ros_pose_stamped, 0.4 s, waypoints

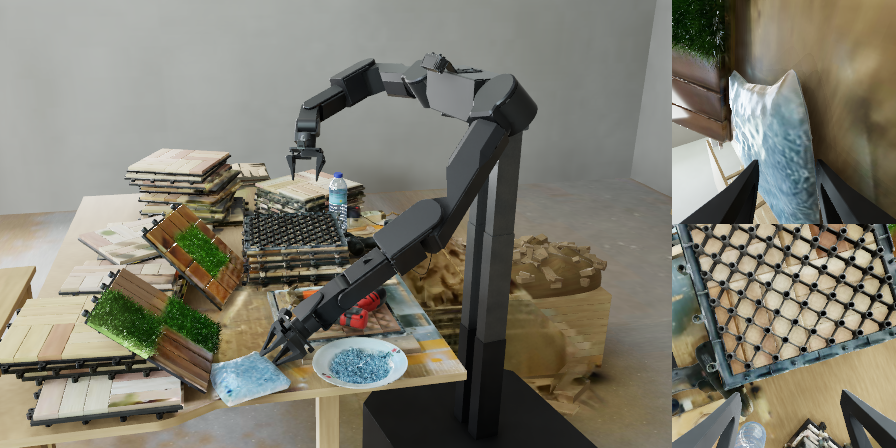R 342 -378 249, 19 37 -91, 88 -47 0, 72. L 644 295 30, 81 6 -59, -59 -4 -81, 40. Camera 984 1687 878, -32 -88 -34, -94 34 0
right_pose: {position: {x: 0.3420, y: -0.3777, z: 0.2486}, orientation: {x: -0.837, y: -0.504, z: -0.183, w: 0.112}}
right_gripper: {position: 0.0720}
left_pose: {position: {x: 0.6438, y: 0.2948, z: 0.0297}, orientation: {x: -0.651, y: 0.609, z: -0.307, w: 0.334}}
left_gripper: {position: 0.0399}

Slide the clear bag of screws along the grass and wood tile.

right_pose: {position: {x: 0.3415, y: -0.3783, z: 0.2482}, orientation: {x: -0.835, y: -0.508, z: -0.182, w: 0.111}}
right_gripper: {position: 0.0724}
left_pose: {position: {x: 0.6457, y: 0.2922, z: 0.0344}, orientation: {x: -0.659, y: 0.601, z: -0.308, w: 0.331}}
left_gripper: {position: 0.0263}
